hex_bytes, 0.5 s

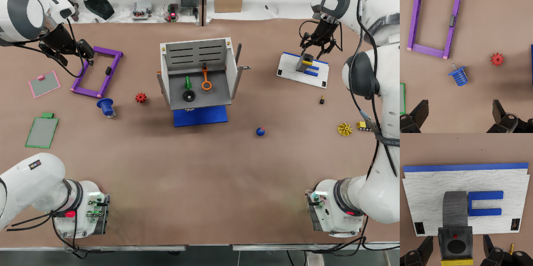R 538 821 707, -7 97 -25, 95 -1 -32, 70. L -431 602 485, 0 100 0, 100 0 1, 86. Camera 935, -1 94 35, 100 1 0

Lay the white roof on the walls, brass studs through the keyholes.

8027FC8228008008002F7800800800800800800001
